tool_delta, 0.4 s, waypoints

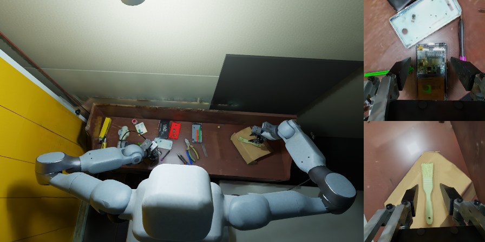R 434 1206 347, -33 94 12, 35 0 94, 38. L -177 1285 277, 24 94 25, 73 0 -68, 65. Camera 1331, 0 93 36, 100 0 0

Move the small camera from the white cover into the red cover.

R500500500500500500501 L499501499500500500496
